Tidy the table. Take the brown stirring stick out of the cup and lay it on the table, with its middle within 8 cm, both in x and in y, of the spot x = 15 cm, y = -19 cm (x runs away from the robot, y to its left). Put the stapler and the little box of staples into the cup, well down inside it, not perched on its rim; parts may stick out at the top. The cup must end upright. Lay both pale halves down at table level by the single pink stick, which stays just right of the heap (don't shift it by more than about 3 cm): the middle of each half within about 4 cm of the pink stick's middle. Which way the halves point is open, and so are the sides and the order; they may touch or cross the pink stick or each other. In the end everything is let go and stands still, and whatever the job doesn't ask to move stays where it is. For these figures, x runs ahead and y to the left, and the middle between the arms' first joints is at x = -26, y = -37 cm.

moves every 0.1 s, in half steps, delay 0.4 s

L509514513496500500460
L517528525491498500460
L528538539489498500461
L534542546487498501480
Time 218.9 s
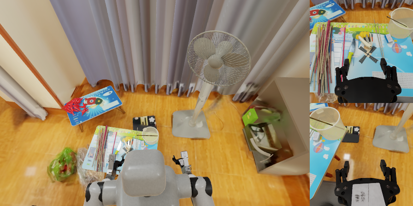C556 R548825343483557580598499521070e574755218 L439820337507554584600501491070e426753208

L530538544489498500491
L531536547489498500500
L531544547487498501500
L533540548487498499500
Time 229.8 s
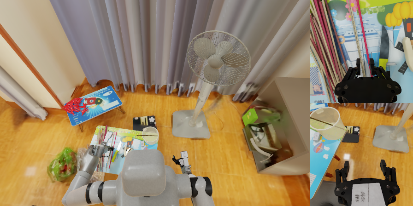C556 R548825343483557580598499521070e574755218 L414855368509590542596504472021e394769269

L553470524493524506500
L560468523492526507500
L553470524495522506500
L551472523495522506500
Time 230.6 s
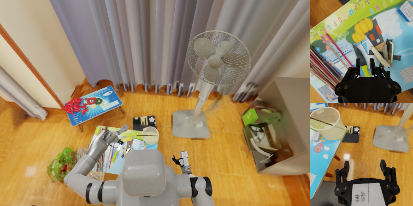C556 R548825343483557580598499521070e574755218 L438842375512596526578507437022e393763291

L551472523495524506500
L550472525495524506500
L554472522492526507500
L551472523495522506500
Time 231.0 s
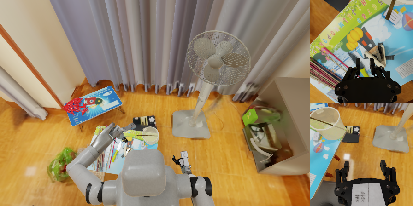C556 R548825343483557580598499521070e574755218 L448837378512598518565506424022e396756304

L544482524497520507500
L542492519495520506500
L545494518496518505500
L532496517496514505500
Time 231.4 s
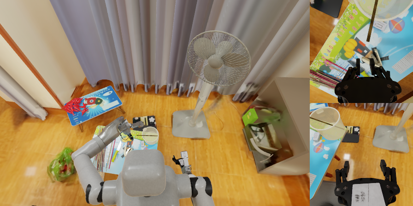C556 R548825343483557580598499521070e574755218 L459832382511599511551504414022e403749317

L519496511498508504500e526474525
L516498509498508504500e521478521
L513502510498508504500
L516504507499506502500
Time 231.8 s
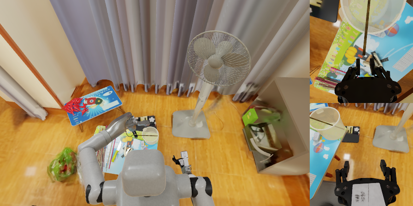C556 R548825343483557580598499521070e574755218 L468830385508600506539502408022e411744326

L513504506499506502500
L511502505497506501500
L512502508497506501500
L512502508
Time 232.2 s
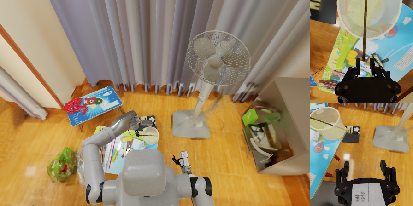C556 R548825343483557580598499521070e574755218 L472831386506600504534501406022e416741330

L509502504499504502500
Le506488507
hold
L496498505
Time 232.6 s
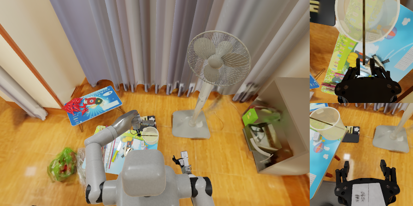C556 R548825343483557580598499521070e574755218 L474831387506600502530500405022e420740332

hold
hold
hold
hold
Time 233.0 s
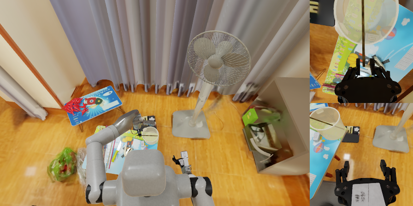C556 R548825343483557580598499521070e574755218 L475832387505600501529500404022e422739333

L502516501
L501534503
L503544497
L502546496
L500536496
L500526496
L501516498
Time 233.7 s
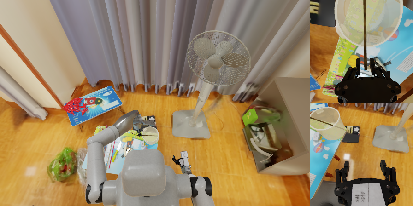C556 R548825343483557580598499521070e574755218 L475835388505600502529500404022e423740332

L501510498
L498506499500502500494
L500504500500502500494
L499502497500502500489
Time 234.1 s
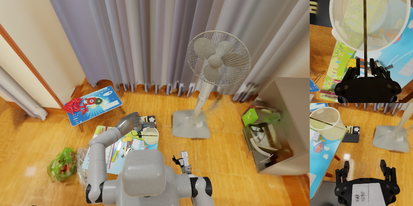C556 R548825343483557580598499521070e574755218 L475841388505600502529500404022e425743332

L500502496500500500491
L499502497500500500492
L498502499500500500494
L500500500500500500495
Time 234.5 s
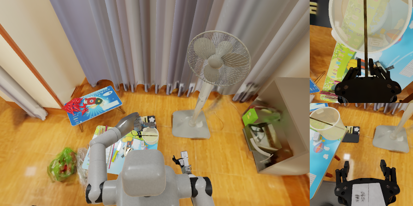C556 R548825343483557580598499521070e574755218 L475842388506600502528500404016e426744332

hold
hold
hold
L485486495502500496504
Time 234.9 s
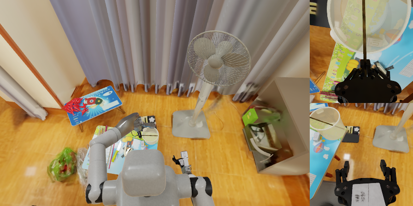C556 R548825343483557580598499521070e574755218 L475842388506600502528500404005e425744331

L469474491502500495500
L459464493506500481500
L464462493509500469500
L460464491509498465500
L464466488509498465500
L469470491509498471500
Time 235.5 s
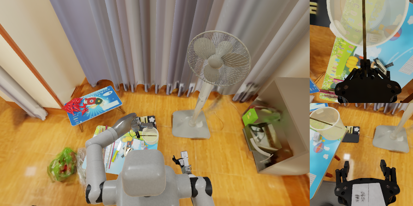C556 R548825343483557580598499521070e574755218 L472840386507600502528500404005e420743330

L473478492505498478500
L489488495503500488500
L496496498
L504498500
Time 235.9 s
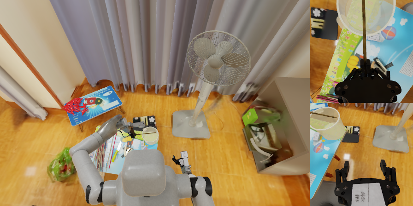C556 R548825343483557580598499521070e574755218 L465832385532594510528500404005e400742320

L504498502
L504498502
L504498502
hold
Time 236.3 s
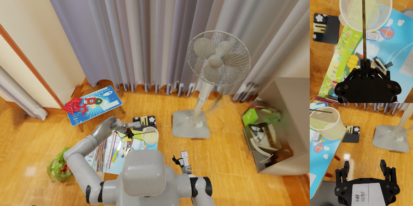C556 R548825343483557580598499521070e574755218 L462830384539591511528500404005e395742315

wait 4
L501502494501490498500
L502506490502482495500
L502512481503472493500
L499514478505464494500
L501516474503462493500
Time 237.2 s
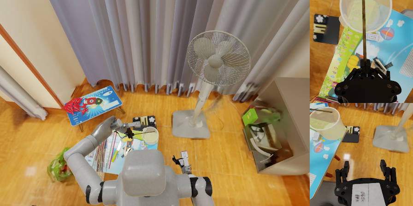C556 R548825343483557580598499521070e574755218 L463830384539591512529500404005e394743314

L503516473504462491500
L503516475504462491500
L502518472503464493500
L503518475503464493500
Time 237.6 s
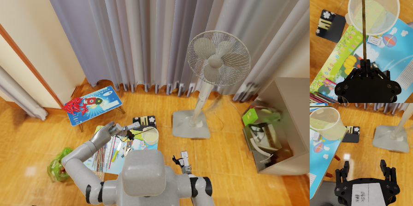C556 R548825343483557580598499521070e574755218 L463831383539589523546502411005e391747308

L505520474504462491500
L506524472503462493500e521554439
L508530467500462496500
L510532467499462497500
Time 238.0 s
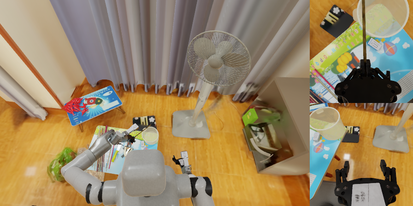C556 R548825343483557580598499521070e574755218 L463834379536585538571502430005e390756296

L510532467501462498500
L511532470501462498500
L511534470501462498500
L510534474502462496500
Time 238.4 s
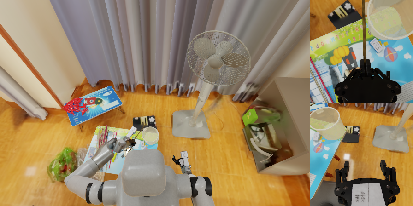C556 R548825343483557580598499521070e574755218 L463838375527583548586501449005e393765287

L508538473499460497500
L506538472499460497500e565538459
L510536472501462498500e566534460
L506538472501462498500
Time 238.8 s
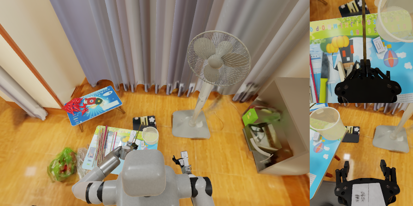C556 R548825343483557580598499521070e574755218 L464845370511582557598502479005e403775277

L507538475501462498500
L504542477500464500500
L505544478498470499500
L504532486498480499500
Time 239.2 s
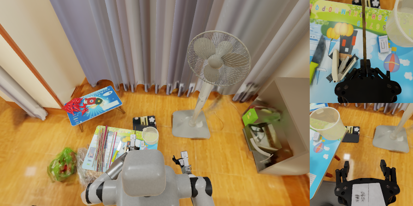C556 R548825343483557580598499521070e574755218 L465851366495581559600501507005e415782270

L501526494500492500500
L499524497
L499524497e513502495
L503518497e515502496
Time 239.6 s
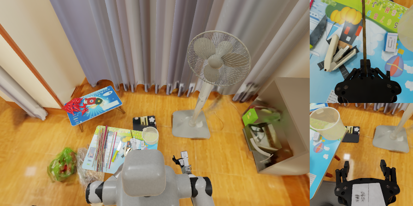C556 R548825343483557580598499521070e574755218 L465859362483581557595500530005e426785267

L502516496
L499516497
L500514500
L500512500
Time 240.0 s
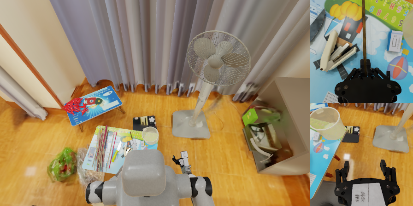C556 R548825343483557580598499521070e574755218 L465863362481580557595500532005e428786267

L502508501
L502504501500500500514
L504500502500500500510
L502500501500500500507
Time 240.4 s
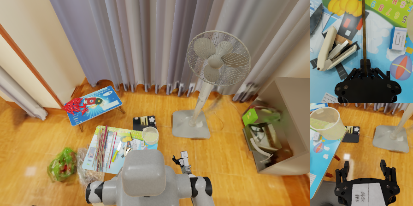C556 R548825343483557580598499521070e574755218 L465866361481581556595500532005e429786267

hold
hold
hold
L502486501496508500500
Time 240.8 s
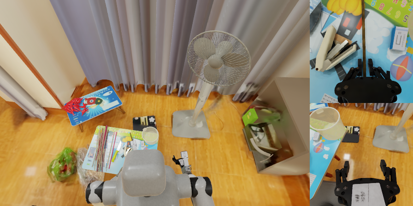C556 R548825343483557580598499521070e574755218 L465868361481581556595500532014e430786267

L503474499491516500500
L498454504489526500540
L494444504487530501540
L479442508487532501540
L470446508487532501525
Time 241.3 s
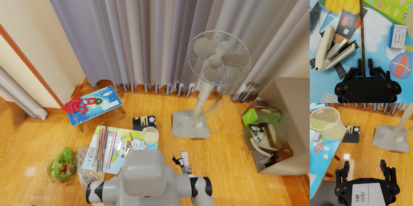C556 R548825343483557580598499521070e574755218 L466867361482582555595500530014e429786267

L450466508487530501514
L446482508487528501505
L455494508490518502500
L465496509495514502500
